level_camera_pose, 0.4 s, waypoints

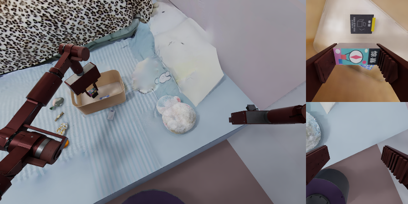R 378 584 249, 0 94 34, 100 0 0, 76. L -353 698 475, 1 100 0, 60 0 80, 49. Base. Head 0 60. Camera 784, 0 87 50, 100 0 0
R595646312500594534600500500076 L412675369501600500560500580049 B500500500 E500500

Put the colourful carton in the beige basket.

L412689368501600500560500580045
